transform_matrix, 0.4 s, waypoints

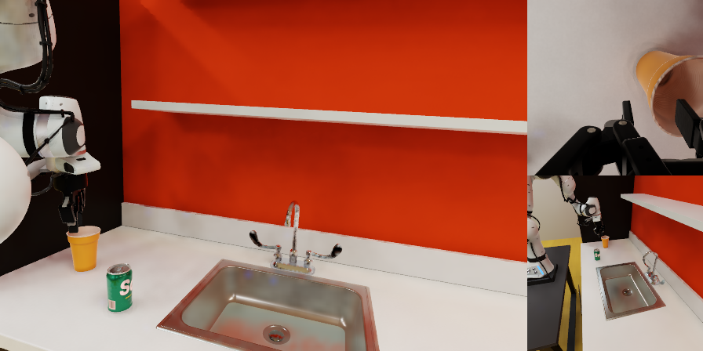R 491 339 260, 13 9 -99, 82 55 16, 40. Camera -95 -358 559, 95 27 -17, 28 -96 6
matrix: -0.560 0.819 0.128 0.491 0.829 0.553 0.090 0.339 0.003 0.156 -0.988 0.260; gripper: 0.040

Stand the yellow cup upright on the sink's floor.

matrix: -0.559 0.820 0.125 0.503 0.829 0.552 0.087 0.343 0.002 0.152 -0.988 0.204
